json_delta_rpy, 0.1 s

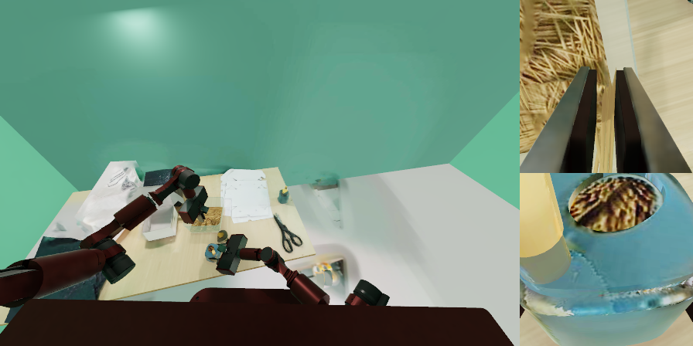R 441 199 38, 24 82 -52, 96 -28 0, 59. L 565 277 125, -7 -10 -99, -98 17 5, 7. Base. Camera 95 0 875, 73 0 -68, 1 -100 1

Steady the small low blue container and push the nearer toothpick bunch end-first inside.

{"right": {"grip": 0.20}, "left": {"position": {"x": -3.4, "y": -0.7, "z": 1.3}, "rotation": {"roll": -0.5, "pitch": 0.1, "yaw": 1.4}, "grip": 0.00}}
